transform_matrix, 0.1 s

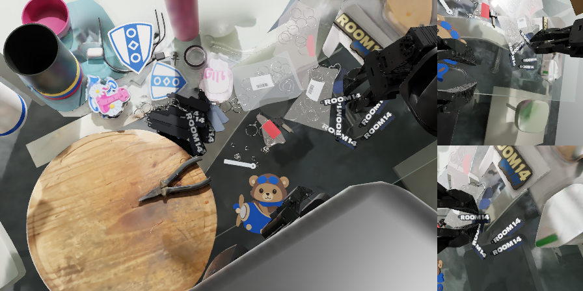R 265 -358 38, 7 25 -96, -95 30 1, 19. L 116 -190 50, 14 -65 -75, -98 -22 0, 36. Camera 158 5 972, 16 -9 -98, -49 -87 0
right matrix: -0.294 -0.953 0.071 0.265 -0.919 0.303 0.254 -0.358 -0.264 0.010 -0.965 0.038; gripper: 0.019
left matrix: 0.169 -0.975 0.145 0.116 -0.729 -0.222 -0.648 -0.190 0.664 0.004 -0.748 0.050; gripper: 0.036

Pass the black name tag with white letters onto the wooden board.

right matrix: -0.136 -0.990 0.035 0.267 -0.957 0.141 0.255 -0.310 -0.257 0.001 -0.966 0.050; gripper: 0.000
left matrix: 0.168 -0.975 0.145 0.156 -0.735 -0.222 -0.641 -0.176 0.657 0.002 -0.754 0.065; gripper: 0.035
